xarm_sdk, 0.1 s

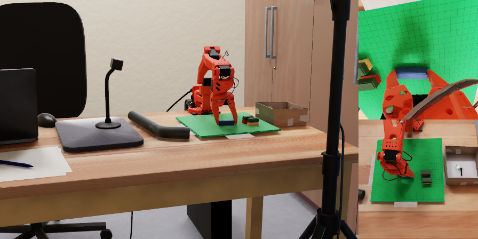R 221 -15 14, -12 1 -99, -13 -99 1, 46. Camera 1508 -502 352, -94 25 -24, 26 97 0
arm.set_servo_cartesian([221.0, -14.7, 14.5, 179.6, 7.2, -7.6])
arm.set_gripper_position(342)

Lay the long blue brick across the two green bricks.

arm.set_servo_cartesian([221.7, -14.7, 34.4, 180.0, -2.9, -7.2])
arm.set_gripper_position(302)
